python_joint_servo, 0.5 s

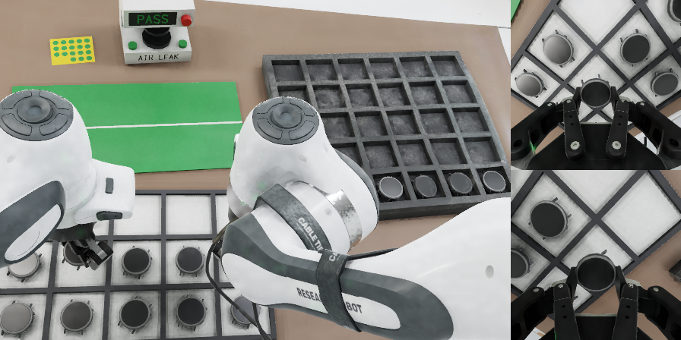R joints 24 -10 16 -145 3 136 -7, 334 -116 67, 0 0 -100, 72 -69 0, 46. L joints -21 -13 -23 -148 -7 135 8, 328 132 65, 0 1 -100, -69 -73 -1, 46. Camera 3 -1 858, 51 -15 -85, -4 -99 15
right.servo_j([0.414, -0.167, 0.284, -2.534, 0.061, 2.376, -0.128])
right.gripper.move(0.046)
left.servo_j([-0.372, -0.228, -0.405, -2.581, -0.119, 2.363, 0.134])
left.gripper.move(0.046)

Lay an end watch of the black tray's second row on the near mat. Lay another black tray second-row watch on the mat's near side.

right.servo_j([0.414, -0.175, 0.282, -2.549, 0.071, 2.385, -0.146])
right.gripper.move(0.006)
left.servo_j([-0.383, -0.238, -0.400, -2.589, -0.133, 2.362, 0.137])
left.gripper.move(0.006)
